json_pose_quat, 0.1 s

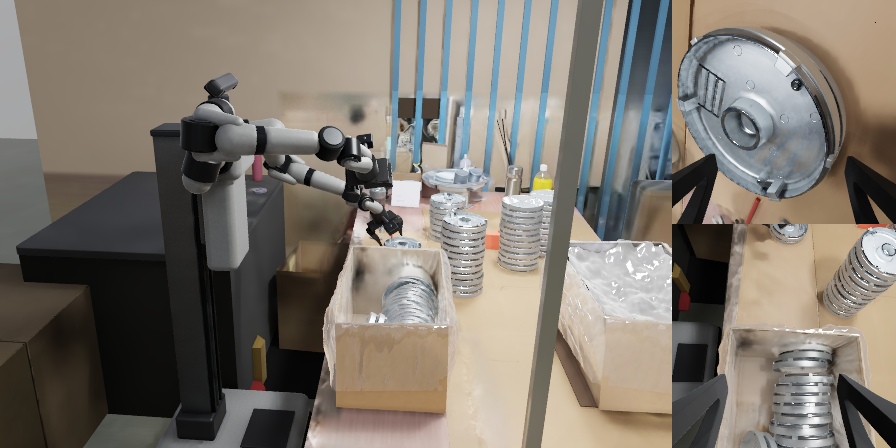R 422 -161 427, 13 70 -70, 99 -2 17, 70. L 476 418 62, 39 19 -90, -82 -36 -44, 81. Camera 467 -1694 889, -9 94 -34, 100 9 0
{"right": {"position": [0.422, -0.161, 0.427], "rotation": [0.210, -0.634, -0.669, -0.326], "gripper": 0.070}, "left": {"position": [0.476, 0.418, 0.062], "rotation": [0.192, -0.818, 0.530, -0.116], "gripper": 0.081}}

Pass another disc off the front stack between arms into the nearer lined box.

{"left": {"position": [0.476, 0.415, 0.042], "rotation": [0.183, -0.820, 0.530, -0.119], "gripper": 0.083}}
